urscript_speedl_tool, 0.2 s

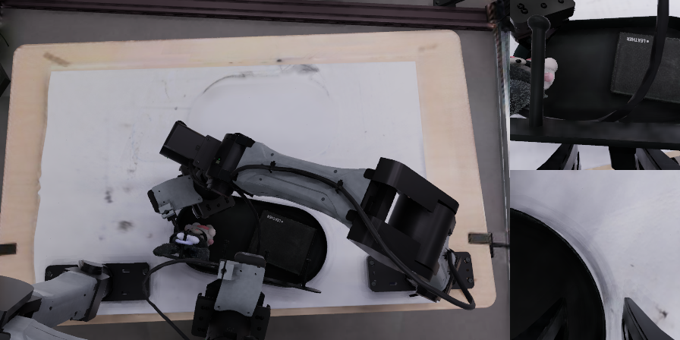R -118 767 84, -41 88 -24, -46 3 89, 37. L -30 649 -59, 4 85 53, 98 6 -17, 36. Camera 799, 0 98 19, 100 0 0

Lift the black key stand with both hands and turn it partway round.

speedl(in_tool([-0.002, -0.001, 0.016, 0.01, 0.01, -0.02]), a=5) # right
rq_move(160) # right
speedl(in_tool([-0.002, 0.004, 0.011, -0.02, 0.00, 0.02]), a=5) # left
rq_move(162) # left
